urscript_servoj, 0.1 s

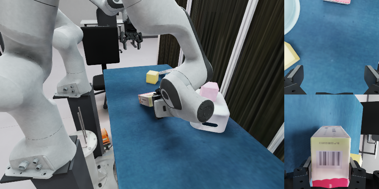R joints 2 24 -5 -131 67 106 69, 429 -68 90, -21 87 -44, -10 43 90, 45. L joints -8 -33 25 -155 -8 121 40, 350 284 253, 3 -35 -94, -93 -35 10, 85. Camera 256 -666 501, 14 84 -52, 99 -16 1
servoj([0.0414, 0.4251, -0.0799, -2.2917, 1.1636, 1.8519, 1.2082]) # right
rq_move(119) # right
servoj([-0.1432, -0.5821, 0.4338, -2.7050, -0.1433, 2.1183, 0.7048]) # left
rq_move(0) # left

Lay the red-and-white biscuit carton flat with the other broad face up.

servoj([0.0345, 0.4156, -0.0783, -2.2985, 1.1611, 1.8498, 1.2093]) # right
rq_move(120) # right
